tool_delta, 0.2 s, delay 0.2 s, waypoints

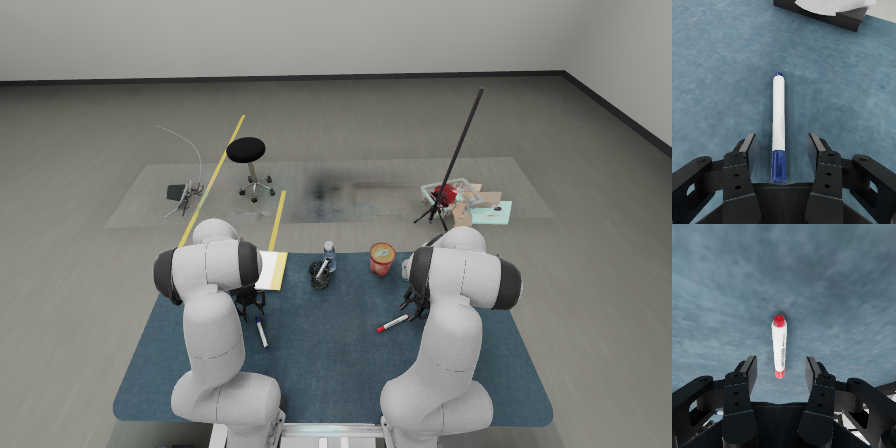R 275 1085 471, -61 73 -30, 43 -1 -90, 45. L -335 1087 459, 29 73 -62, -89 -2 -45, 45. Camera 1141, -1 76 66, 100 1 0

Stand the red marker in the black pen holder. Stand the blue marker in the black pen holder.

R502499503501498500500 L502497502502502500501
